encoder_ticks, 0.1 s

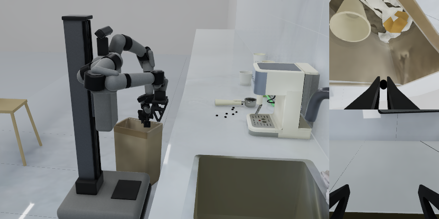R joints -27 85 -20 -142 -14 -47 -86, 308 -190 -15, 0 -1 -100, 3 100 -1, 89. L joints -59 50 -121 -92 39 55 -10, 120 388 -289, -33 43 -84, -92 -35 18, 9. Camera 484 -1691 573, -9 93 -34, 99 10 0
1740,3016,1825,438,1892,1511,1070,89,1377,2614,671,997,2497,2671,1933,9

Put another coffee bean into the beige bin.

1740,3016,1825,438,1892,1511,1070,89,1378,2613,676,1002,2496,2669,1937,2
